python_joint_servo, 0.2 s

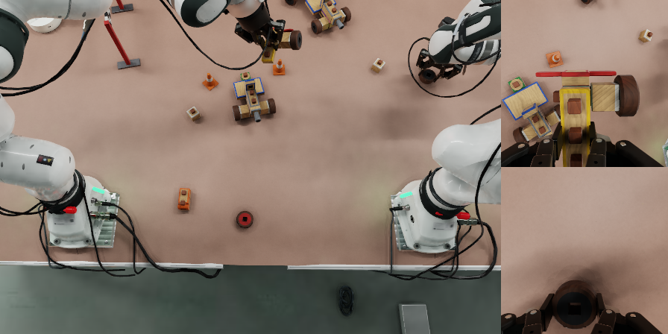R joints -33 14 21 -147 -11 160 26, 440 -600 24, 1 1 -100, -47 -88 -1, 52. L joints -11 14 -48 -112 1 141 -44, 364 -42 280, 1 -37 -93, -22 -91 36, 31. Camera -264 -1 1123, 31 1 -95, 1 -100 0
right.servo_j([-0.578, 0.249, 0.371, -2.558, -0.186, 2.790, 0.448])
right.gripper.move(0.052)
left.servo_j([-0.183, 0.252, -0.833, -1.955, 0.025, 2.464, -0.760])
left.gripper.move(0.031)

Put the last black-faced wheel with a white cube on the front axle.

right.servo_j([-0.572, 0.079, 0.480, -2.580, -0.027, 2.652, 0.456])
right.gripper.move(0.012)
left.gripper.move(0.000)
